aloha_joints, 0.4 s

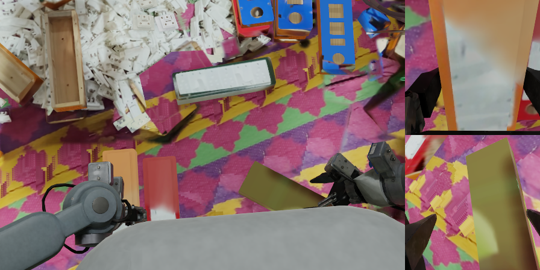R joints -41 18 -54 94 56 -5 -27, 189 -210 113, 3 65 -76, 70 -55 -45, 96. L joints 56 -39 36 -109 -105 25 -62, 175 185 75, -1 -1 -100, 0 -100 1, 73. Camera 96 16 1201, 22 -2 -97, -9 -100 0
[0.976, -0.677, 0.626, -1.910, -1.828, 0.441, -1.075, 0.72, -0.724, 0.318, -0.950, 1.646, 0.979, -0.090, -0.471, 0.94]

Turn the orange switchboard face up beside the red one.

[0.947, -0.699, 0.683, -1.833, -1.793, 0.417, -1.024, 0.32, -0.775, 0.303, -0.944, 1.830, 0.791, -0.243, -0.139, 0.94]
